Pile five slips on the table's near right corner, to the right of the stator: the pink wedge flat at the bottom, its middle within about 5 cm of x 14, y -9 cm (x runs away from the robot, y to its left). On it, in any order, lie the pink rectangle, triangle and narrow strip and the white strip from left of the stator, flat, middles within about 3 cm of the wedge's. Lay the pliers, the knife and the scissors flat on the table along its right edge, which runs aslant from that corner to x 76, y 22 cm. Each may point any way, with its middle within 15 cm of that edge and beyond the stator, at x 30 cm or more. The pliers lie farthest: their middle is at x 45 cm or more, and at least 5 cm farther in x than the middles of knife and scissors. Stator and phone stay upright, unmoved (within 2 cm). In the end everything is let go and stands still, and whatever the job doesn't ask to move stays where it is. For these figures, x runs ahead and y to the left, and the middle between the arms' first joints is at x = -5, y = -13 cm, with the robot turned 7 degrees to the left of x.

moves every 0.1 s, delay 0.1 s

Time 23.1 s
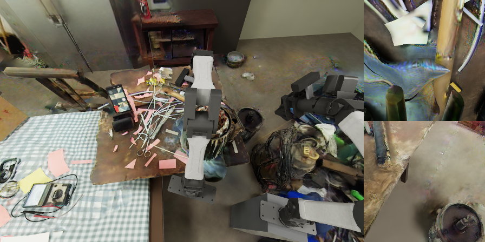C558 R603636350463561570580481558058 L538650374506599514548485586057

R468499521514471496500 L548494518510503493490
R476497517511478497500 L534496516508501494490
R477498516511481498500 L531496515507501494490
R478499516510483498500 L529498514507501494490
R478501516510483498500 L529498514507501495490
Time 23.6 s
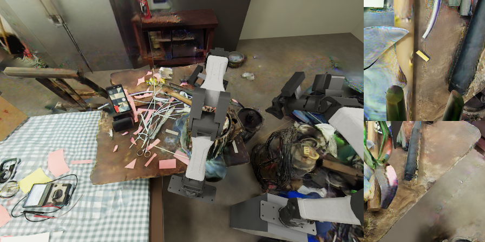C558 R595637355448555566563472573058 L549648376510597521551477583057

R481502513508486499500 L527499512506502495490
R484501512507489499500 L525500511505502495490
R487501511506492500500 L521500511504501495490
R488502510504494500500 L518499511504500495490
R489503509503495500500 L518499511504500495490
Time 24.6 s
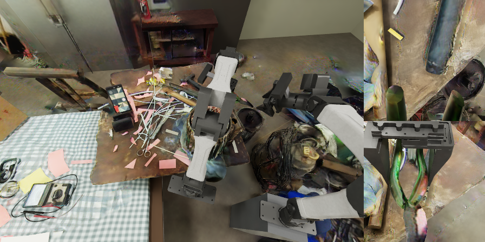C558 R588639360441551563552465578058 L559647377514596524554472580057

R495503503 L509500509503499496490
R496503503 L508501508503500497490
R497504502 L507501507503500497490
R497504502 L507501507502500497490
R497504501 L507501506502500497490
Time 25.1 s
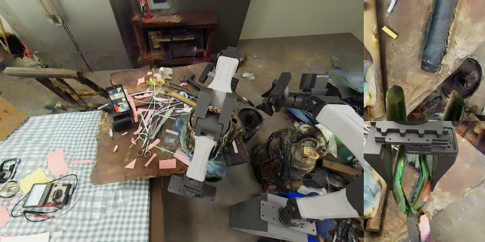C558 R587639361440550563552464578058 L560647378516595526553469579057

R497503500 L505502503
R498502500 L504503501
L502503500
L500504498
L499504498
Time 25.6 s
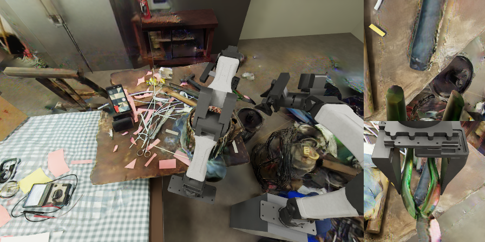C558 R587639362439550562551464578058 L562647379518594528553467578057

L498503498
L499502499
L499501499
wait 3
R493508507
R486513513
R484515515
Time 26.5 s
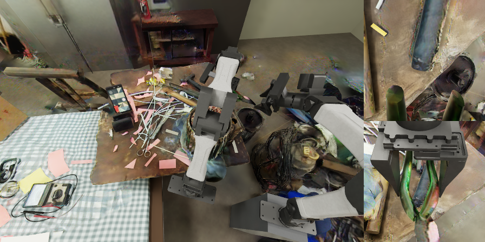C558 R584642363438550560549464580058 L562647379517595527553468579057

R487513516
R493508515500504500500
R496505515501504500500
R496503514501504500500
R498499512501504500500
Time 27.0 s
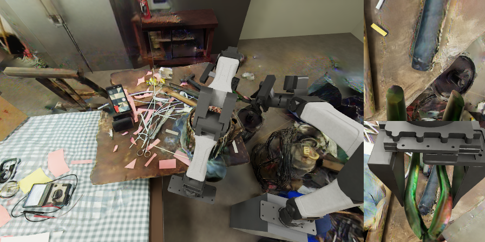C558 R579647367437551559548466581058 L562647379517595527553468579057

R498498511501504500500
R498496511502504500500
R498496512502504500500
R497497512502503500500
R499496511501503500500
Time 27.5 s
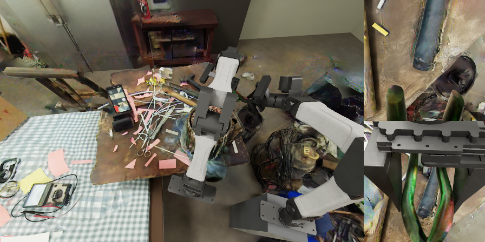C558 R577649369438551559549465580058 L562647379517595527553468579057

R500494509501503500460
R502491508502504500460
R501491505502503501460 L500499502
R499491503501502502472 L502498505
R499492503501502502472 L502498505
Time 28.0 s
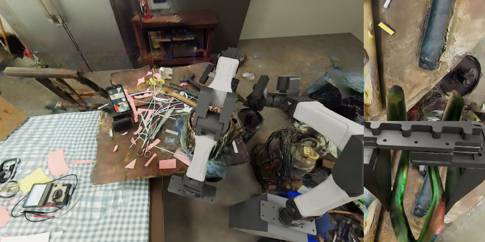C558 R578650370439551561549464579028 L561648378516596525553470579057

R499492503501502502472 L502498505
R499492503 L501498504
R499492502 L501498504
R498493502 L501499503
R498493501 L501499502
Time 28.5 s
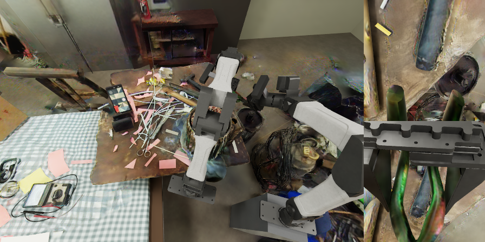C558 R578650371440551562550463579028 L561648378517595526554469579057

R498493501 L501499502
R499493501
R499494500
R498495500
R498495500
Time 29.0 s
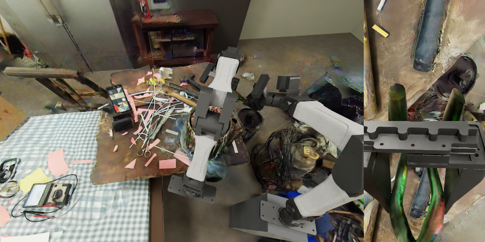C558 R578649371441551562551464578028 L562648379517595527554468578057

R498495500
R499496500
R499496500
R499496500
R499496500
R499496500
R499496500
R499496500
R499497500
R498497500
R498497500
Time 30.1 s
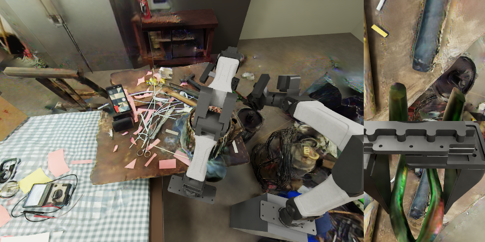C558 R578649371440551562552465578028 L562647379517595527553468579057

R498498500
R498497500
R499497500
R498498500 L500500499499500500518
R499498500 L500500499500500500518
R499498500 L500500499500500500517
R502499502502500497490 L496502497499502502500
R504502502502500496490 L495502495499503503500
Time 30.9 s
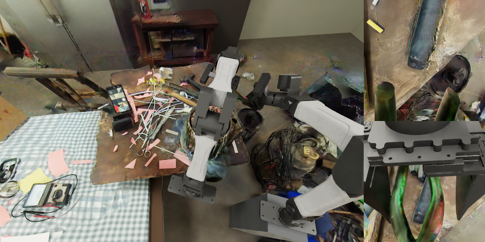C558 R576647371438549561552467579028 L563647380520594528549466580074

R504504502501500496490 L494502495499503504500
R505505502501500496490 L495502495499503504500
R505505502501501496490 L492492493499503504500
R505505502500501497490 L489483492499502504500
R504505501 L481472490500503504500
